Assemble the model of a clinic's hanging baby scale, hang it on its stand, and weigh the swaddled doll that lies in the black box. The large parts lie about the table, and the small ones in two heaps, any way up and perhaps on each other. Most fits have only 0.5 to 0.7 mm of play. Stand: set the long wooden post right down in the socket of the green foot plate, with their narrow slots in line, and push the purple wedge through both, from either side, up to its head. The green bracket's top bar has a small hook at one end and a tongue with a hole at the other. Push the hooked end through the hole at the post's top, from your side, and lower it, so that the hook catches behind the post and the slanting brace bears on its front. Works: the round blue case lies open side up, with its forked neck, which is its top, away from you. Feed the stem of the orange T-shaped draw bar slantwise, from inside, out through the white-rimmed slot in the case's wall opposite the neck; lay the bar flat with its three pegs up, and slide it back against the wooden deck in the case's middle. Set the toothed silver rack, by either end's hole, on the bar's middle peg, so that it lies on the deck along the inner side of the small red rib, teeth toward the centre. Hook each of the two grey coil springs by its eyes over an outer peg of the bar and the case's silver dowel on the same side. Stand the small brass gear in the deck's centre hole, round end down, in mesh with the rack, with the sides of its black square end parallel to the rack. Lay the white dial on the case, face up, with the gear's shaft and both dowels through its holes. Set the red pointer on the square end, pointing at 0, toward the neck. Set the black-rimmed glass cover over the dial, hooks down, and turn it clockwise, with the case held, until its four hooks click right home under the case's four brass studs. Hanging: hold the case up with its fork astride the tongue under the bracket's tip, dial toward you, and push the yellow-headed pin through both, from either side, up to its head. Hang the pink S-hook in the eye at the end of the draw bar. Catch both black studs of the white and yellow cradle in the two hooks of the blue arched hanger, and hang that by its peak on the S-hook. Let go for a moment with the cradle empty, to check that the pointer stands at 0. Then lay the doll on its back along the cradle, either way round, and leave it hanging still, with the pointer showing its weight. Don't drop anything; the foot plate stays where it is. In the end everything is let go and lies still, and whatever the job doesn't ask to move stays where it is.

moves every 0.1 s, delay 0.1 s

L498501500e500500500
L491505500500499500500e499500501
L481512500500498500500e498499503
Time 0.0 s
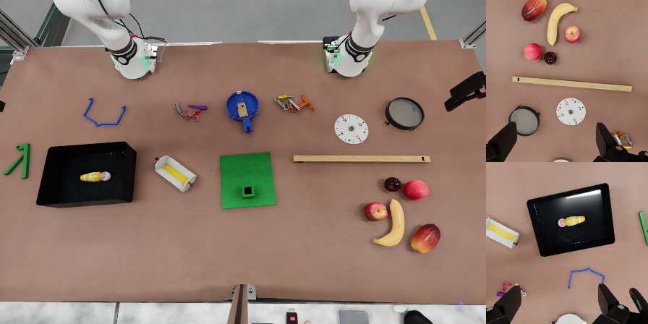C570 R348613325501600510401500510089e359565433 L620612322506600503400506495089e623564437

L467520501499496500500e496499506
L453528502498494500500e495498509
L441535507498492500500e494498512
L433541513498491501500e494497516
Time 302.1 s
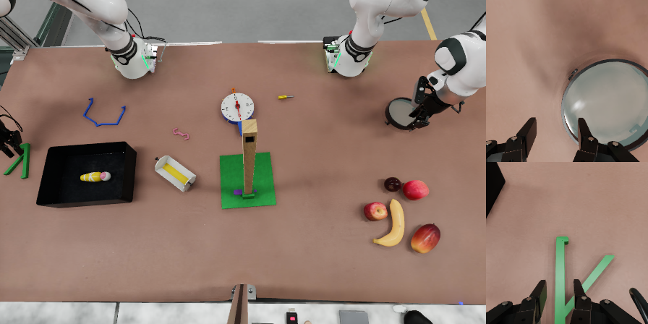C570 R256723338514582444403500475035e329589405 L669713370500600500538500592051e637563447

hold
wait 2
R500504497500500500492
R501508495500500500492
R502516489500500500493
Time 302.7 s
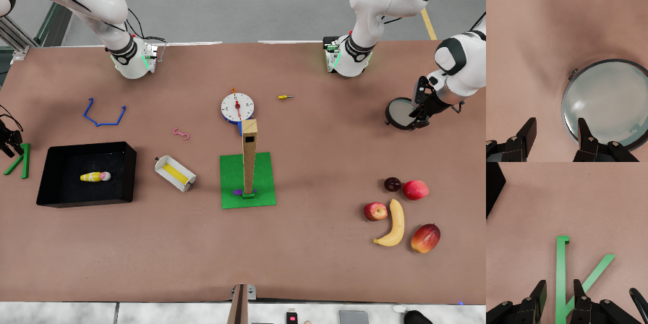C570 R256723338514582444403500475031e329589405 L669713370500600500538500592051e637563447

R503524485
R502528485
R499528485
R495523487
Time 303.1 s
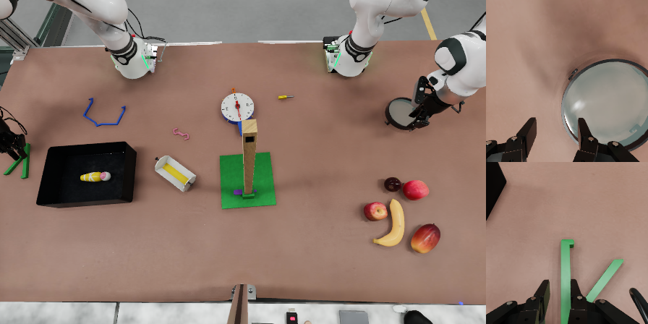C570 R259726336515581444403501476028e329590403 L669713370500600500538500592051e637563447

R493518488
R492513490
R492510491
R492508493
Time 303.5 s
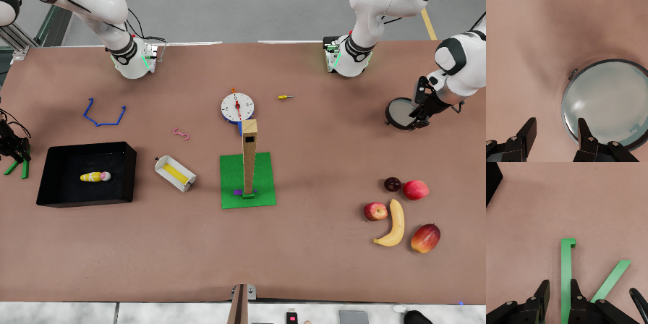C570 R259730334515582444403501475028e328593401 L669713370500600500538500592051e637563447

R493509494
R493509494
R493508494
R494508495
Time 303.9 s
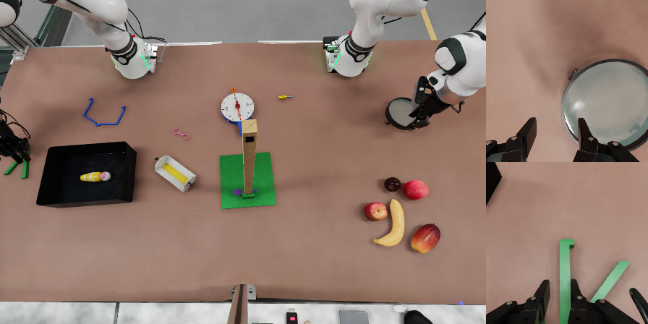C570 R259730334514582444403500475028e328593401 L669713370500600500538500592051e637563447

R495506496
R497504498
hold
R500498500
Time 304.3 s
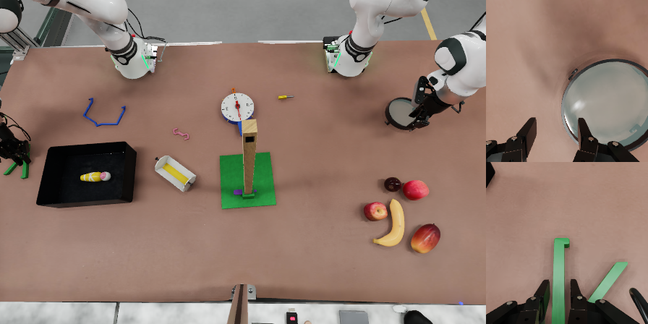C570 R257733332514582445403500475028e328596399 L669713370500600500538500592051e637563447

R501496501
R501496501
R501496501
R501496501
R501496501
R501496501
R501496501
R502497501
R502498502
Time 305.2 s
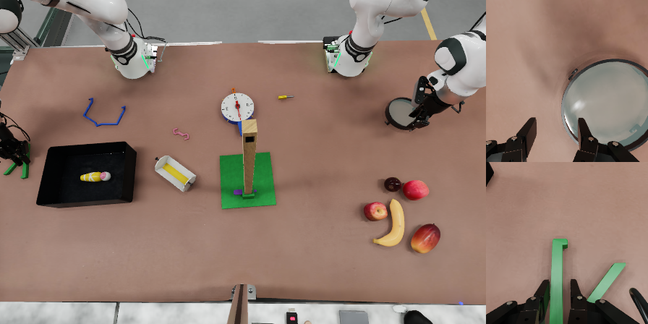C570 R257732332514582444403499475028e327596399 L669713370500600500538500592051e637563447

R503499502
R503500502
R504501502
R503501502
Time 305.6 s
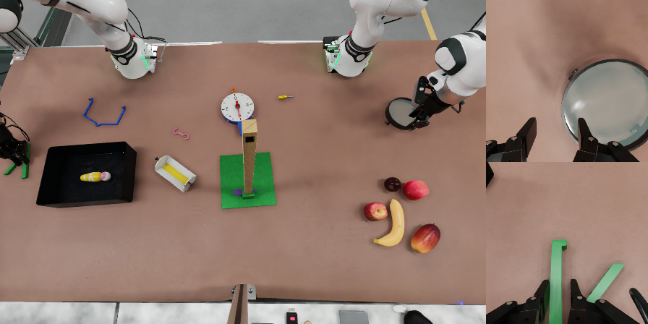C570 R257732332514582444403500475028e327596399 L669713370500600500538500592051e637563447

R502500502
hold
hold
hold
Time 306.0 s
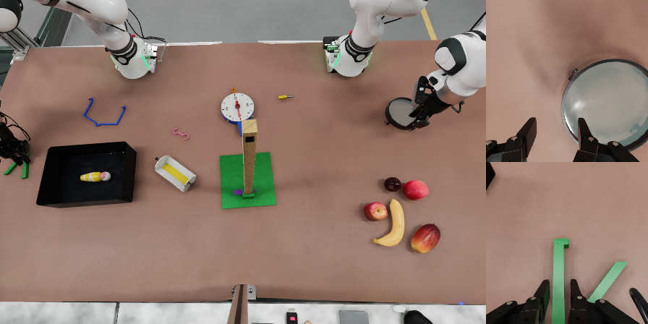C570 R257732332514582444403500476028e327595399 L669713370500600500538500592051e637563447

R500500500501500500472
R500501500501500500472
R500501500501500500473
R500501500501499500486
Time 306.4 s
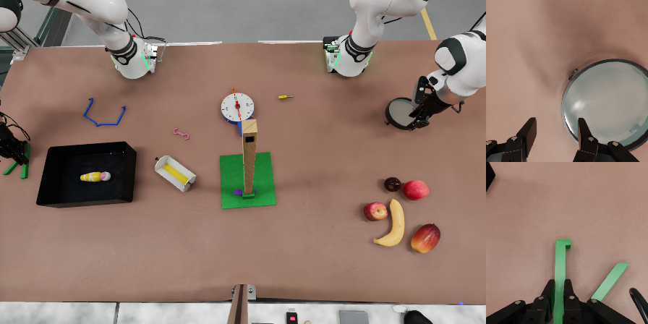C570 R257732332514582444403500476014e328595399 L669713370500600500538500592051e637563447

R500501500501499500486
R500501500501499500486
hold
hold
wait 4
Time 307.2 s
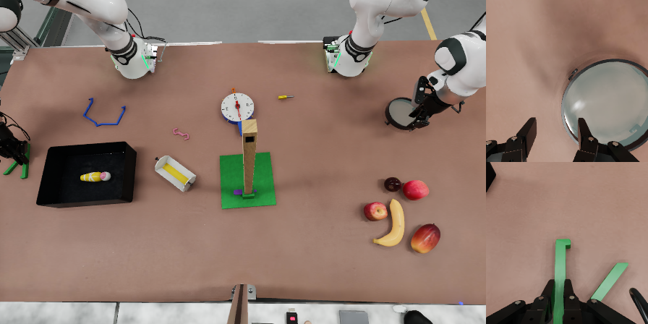C570 R257732333515582445403501475014e328595399 L669713370500600500538500592051e637563447

hold
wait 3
R499498500
R499495500
R500486500
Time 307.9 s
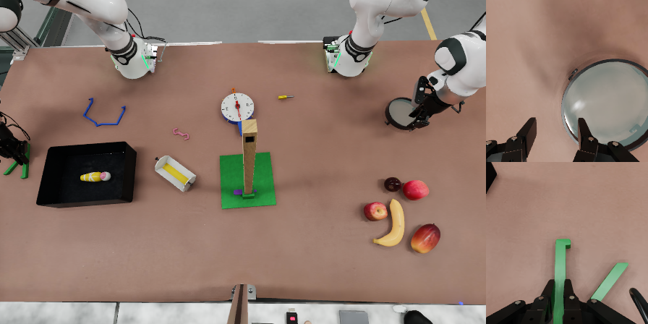C570 R258732333515582445403501475014e328595399 L669713370500600500538500592051e637563447

R501477499
R511461498498502497490
R520448498497502494490
R539437500496503490490
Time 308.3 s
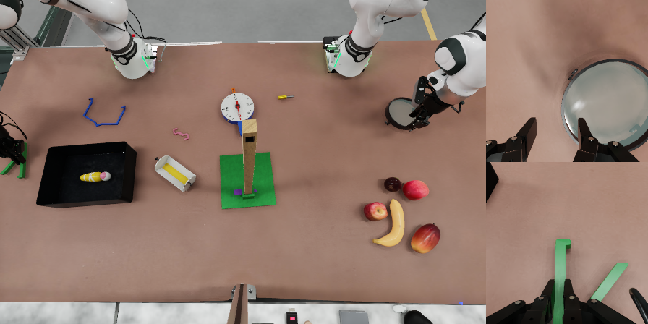C570 R258727332516583446403502475014e330592401 L669713370500600500538500592051e637563447

R554430503496504487490
R571427505495505484490
R582427506495505483490
R589431506495505482490
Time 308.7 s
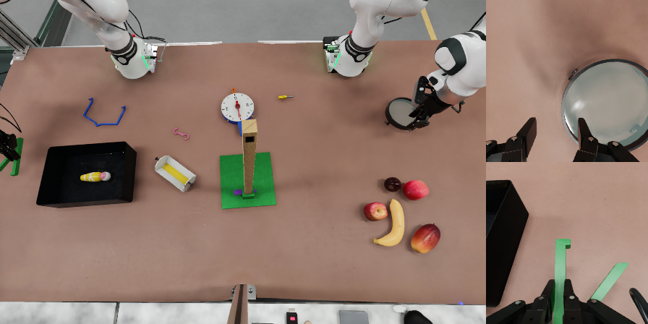C570 R270709330524579443403514479014e336581410 L669713370500600500538500592051e637563447

R593434507496504482490
R594438507496504483490
R594440507496504483490
R595442506496504484490
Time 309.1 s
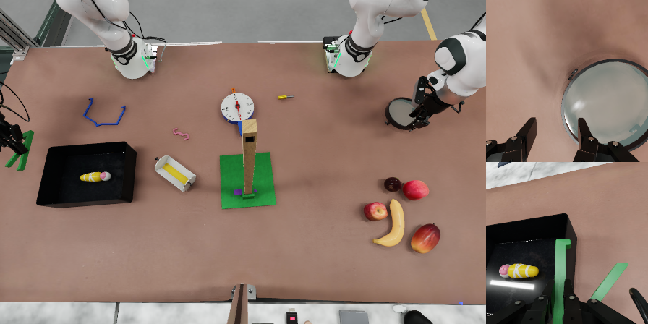C570 R296692329536572441407532482014e344570427 L669713370500600500538500592051e637563447

R594444506497503485490
R593446506498503487490
R592447506498503488490
R591448506498504488490
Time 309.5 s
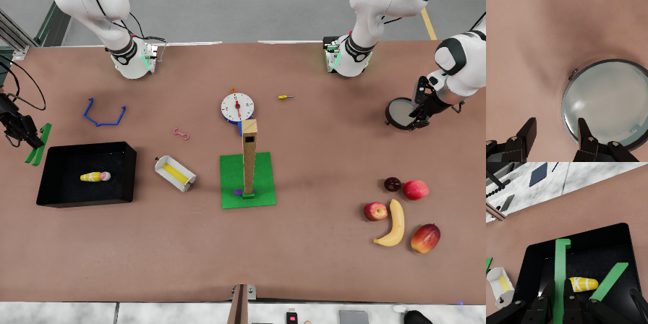C570 R324677329547564439414548484014e350564445 L669713370500600500538500592051e637563447

R591449505498504488490
R590450504498505488490
R590451502497505487490
R589452501497505487490
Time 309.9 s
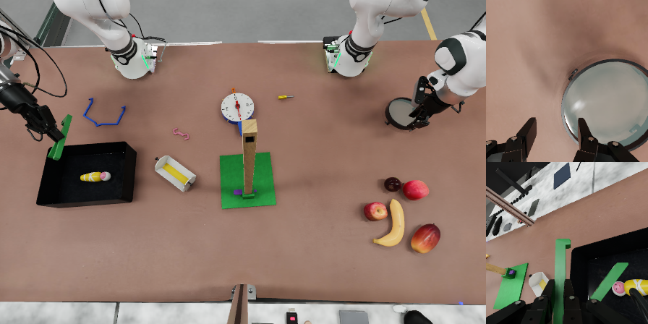C570 R352664329555558440421560485014e354563461 L669713370500600500538500592051e637563447

R588453501497505486490e498507545
R587454501498505486490e495507537
R587454500498505486490
R588455501499505486490
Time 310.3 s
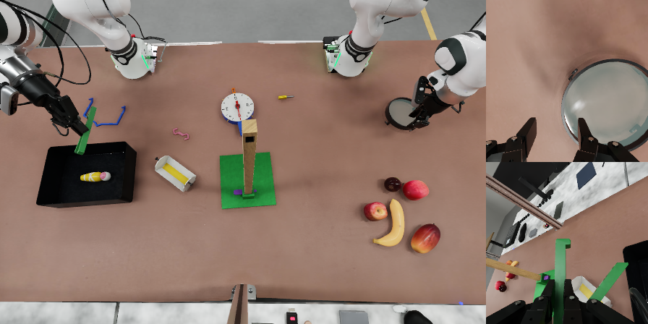C570 R380651329563550440431571486014e355564471 L669713370500600500538500592051e637563447

R587455500499505486490
R586456499500504486490
R585454497500504485490
R585453494500504485490
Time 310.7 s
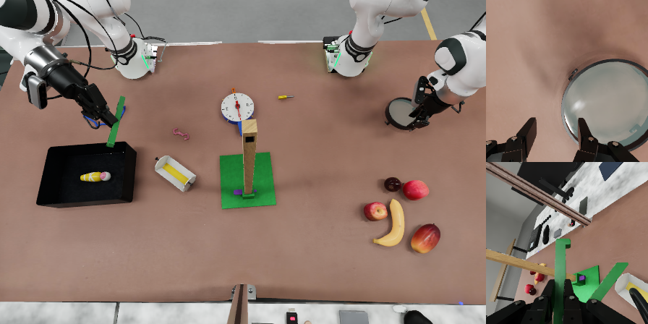C570 R408640330569541441442581488014e354564474 L669713370500600500538500592051e637563447

R586454492501504485490
R587457490502503485490
R588460487503503485490
R589461485504502485490
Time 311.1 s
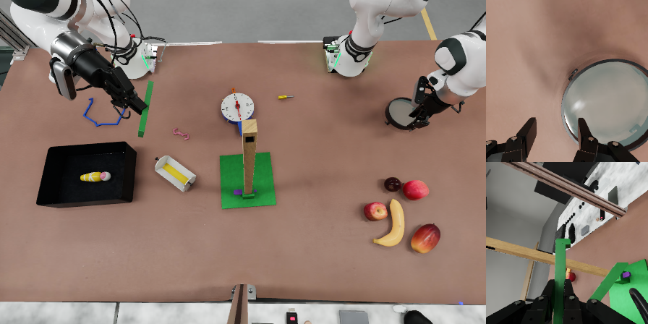C570 R435625332576530442456589488014e356564472 L669713370500600500538500592051e637563447

R589462483505502485490
R590461483505502484490
R590460483506501483490
R589459484506500482490
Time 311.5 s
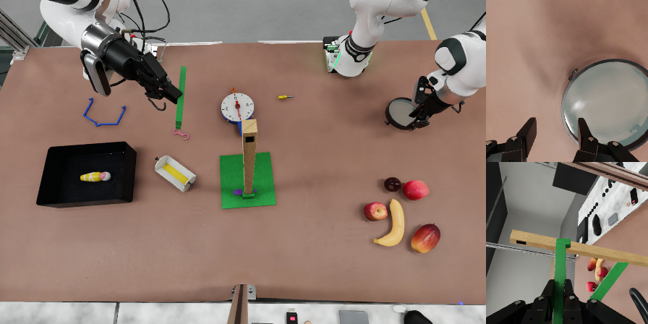C570 R462612331581519445472596491014e361563463 L669713370500600500538500592051e637563447

R587458483506500481490
R577462480506500483490
R568466477506500485490
R550476474505501489490
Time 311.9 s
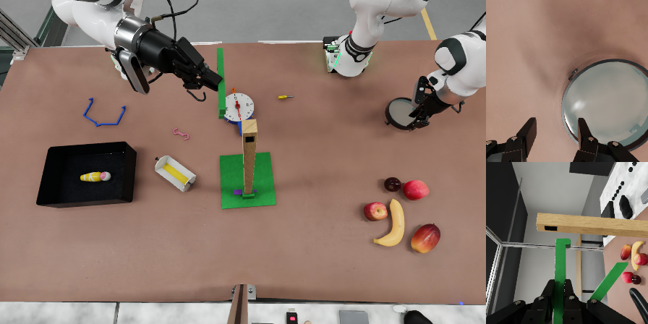C570 R486599330586506449491599496014e368563452 L669713370500600500538500592051e637563447

R536484472504502491490
R521492475504503494490
R512496479503503496490
R507498486502503497490
